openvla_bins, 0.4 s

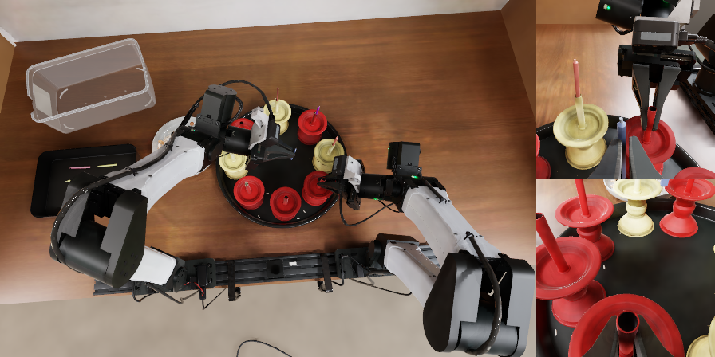R 132 9 733, -87 -8 48, 25 -92 31, 10. L 46 -60 676, 96 19 20, -11 93 -35, 3. Camera 812, -1 -29 -96

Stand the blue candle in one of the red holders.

128 128 128 128 128 128 13 154 136 130 126 142 125 0
